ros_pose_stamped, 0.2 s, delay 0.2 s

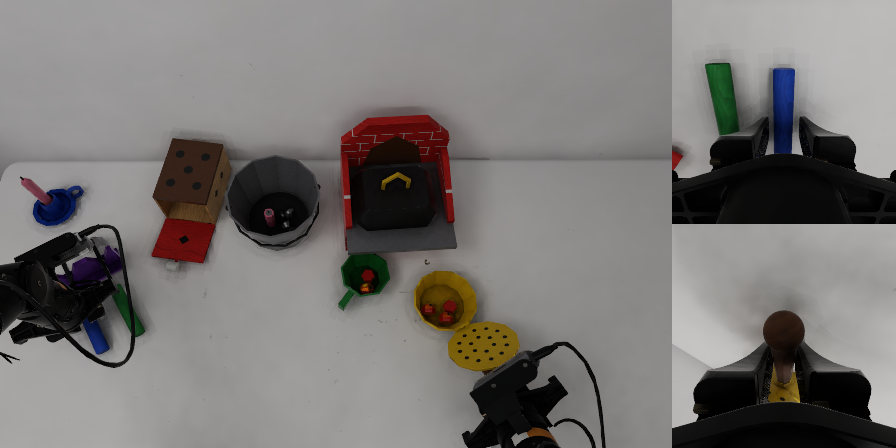R 250 -230 34, 66 -1 -76, -46 78 -42, 17. L 351 385 26, 12 8 -99, -52 85 0, 31. Camera 143 -3 776, 44 0 -90, 0 -100 0
right_pose: {position: {x: 0.2500, y: -0.2301, z: 0.0339}, orientation: {x: -0.305, y: 0.886, z: -0.122, w: 0.328}}
right_gripper: {position: 0.0173}
left_pose: {position: {x: 0.3510, y: 0.3849, z: 0.0259}, orientation: {x: -0.271, y: 0.960, z: 0.023, w: 0.071}}
left_gripper: {position: 0.0310}

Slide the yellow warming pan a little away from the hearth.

right_pose: {position: {x: 0.2505, y: -0.2309, z: 0.0344}, orientation: {x: -0.303, y: 0.885, z: -0.123, w: 0.331}}
right_gripper: {position: 0.0363}
left_pose: {position: {x: 0.3509, y: 0.3849, z: 0.0258}, orientation: {x: -0.271, y: 0.960, z: 0.023, w: 0.071}}
left_gripper: {position: 0.0314}
